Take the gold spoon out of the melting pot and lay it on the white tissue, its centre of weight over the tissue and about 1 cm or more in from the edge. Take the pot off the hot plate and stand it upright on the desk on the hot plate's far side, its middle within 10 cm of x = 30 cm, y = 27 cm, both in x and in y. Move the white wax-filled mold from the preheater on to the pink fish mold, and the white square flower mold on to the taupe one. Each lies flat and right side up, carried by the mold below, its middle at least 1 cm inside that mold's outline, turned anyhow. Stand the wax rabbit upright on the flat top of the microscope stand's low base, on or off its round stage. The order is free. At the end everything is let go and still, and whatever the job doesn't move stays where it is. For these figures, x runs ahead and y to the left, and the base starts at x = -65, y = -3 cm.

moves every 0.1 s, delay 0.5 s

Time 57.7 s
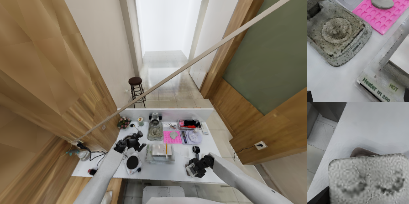C544 R572740279457589482460499591076e637632208 L471691325554571544563500422089e414643196 E500544

hold
hold
R500498500
R500498500
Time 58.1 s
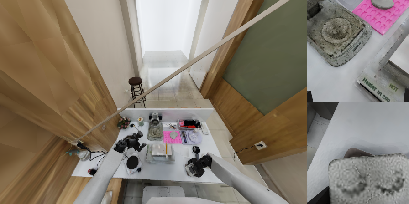C544 R572742280457588481459499591076e635633209 L471691325554571544563500422089e414643196 E500544

R500498500
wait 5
R501498500500500500515
R500498500500500500515
R501499500500500500511
hold
hold
hold
hold
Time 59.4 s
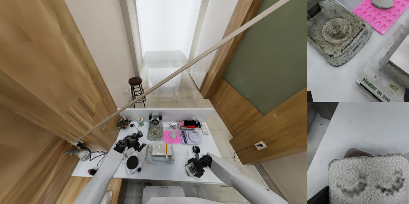C544 R571742280457588481459499591088e635633209 L471691325554571544563500422089e414643196 E500544

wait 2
R503491501
R506483502
R510469504
R517460506
R520464511501508502500
R519472516503516504500
R517485516503520506500
R515494512503520507500
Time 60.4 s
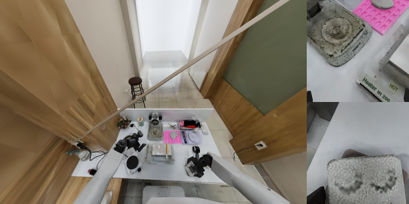C544 R572736282456588482459498591089e638631208 L471691325554571544563500422089e414643196 E500544

R512498512503521507500
R510500512503522507500
R510500513503521508500
R510500514503521508500
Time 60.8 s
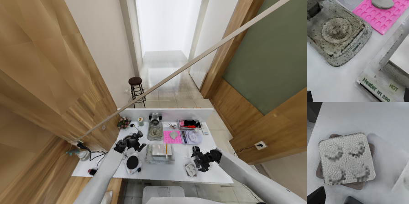C544 R580724291450586495477492597089e644626205 L471691325554571544563500422089e414643196 E500544

R510500515503522508500
R509499515503522508500
R508500514503521508500
R508501515503521508500
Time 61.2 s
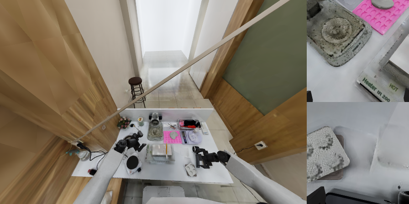C544 R585722299442580518508484598089e643625199 L471691325554571544563500422089e414643196 E500544

R509500516503522508500
R509499517503522508500
R509499517504522509496
R509500517504522509500
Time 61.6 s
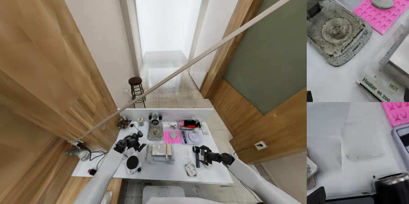C544 R591721308443572540539480590089e638628193 L471691325554571544563500422089e414643196 E500544

R508500517504522508494
R507500517504521508500
R508499518504521509495
R509499519504522509500
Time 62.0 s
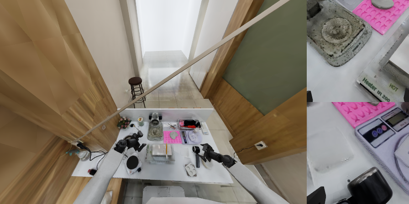C544 R596720317452563561566480572088e630634188 L471691325554571544563500422089e414643196 E500544

R509498519504522509495
R507496522505522509500
R508497524505522508495
R508498526505522508500
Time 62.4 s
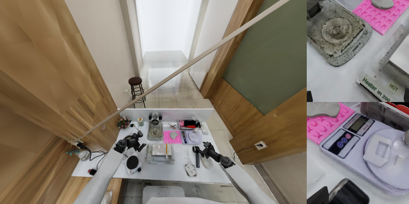C544 R601720324467554578587485547081e618640186 L471691325554571544563500422089e414643196 E500544

R505503531504516508500
R502507537503512506500
R501507534502506503500
R501503528
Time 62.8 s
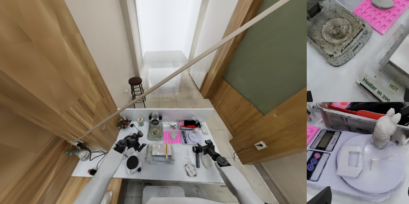C544 R608719333489546588598492517075e605647188 L471691325554571544563500422089e414643196 E500544

R500504520
R500505515
R499505512
R498504511
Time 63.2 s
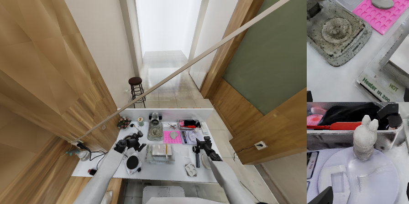C544 R609723344502543590600499498073e595652197 L471691325554571544563500422089e414643196 E500544

R500501508
R499497505
R498498501
R498499499
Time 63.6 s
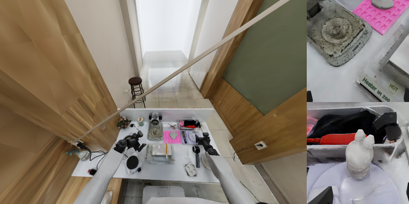C544 R611725351503542591600499498073e593653205 L471691325554571544563500422089e414643196 E500544

R498499500
R498499499
R498499499
R498499499
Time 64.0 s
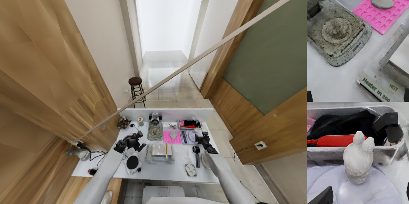C544 R611725353503542591600499498073e593653208 L471691325554571544563500422089e414643196 E500544

hold
R499498501
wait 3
R499501505
R498504511
R496506518
R495504524
R497504523
R499504520
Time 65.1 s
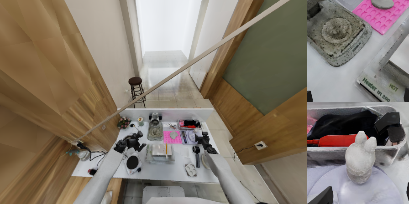C544 R610726353502542591600499498073e593653209 L471691325554571544563500422089e414643196 E500544

R501504517
R501504516
R500503514
R499502513
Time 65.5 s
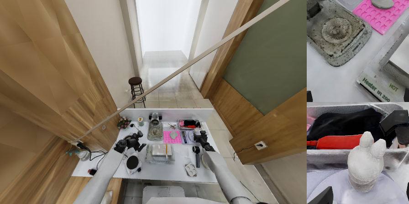C544 R609729360502542591600499498073e591653216 L471691325554571544563500422089e414643196 E500544

R500500508
R500498504
R500497501499500500494
R500498500499500500494
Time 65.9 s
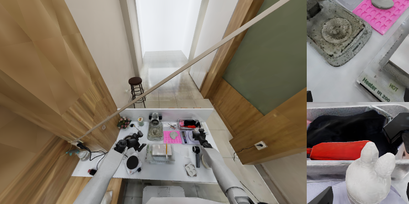C544 R609732365502542591600499498073e590653223 L471691325554571544563500422089e414643196 E500544

R501499500500500500489
R502498500500500500489
R501498500500500500489
R501499500500500500489
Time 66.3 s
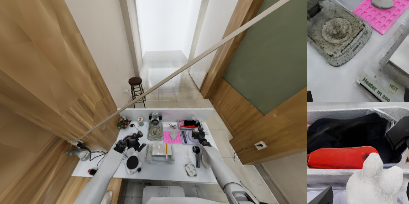C544 R609732367502542591600499498071e590653226 L471691325554571544563500422089e414643196 E500544

R500499500500500500489
R500499500500500500489
R500499500500500500489
R500498500500500500489
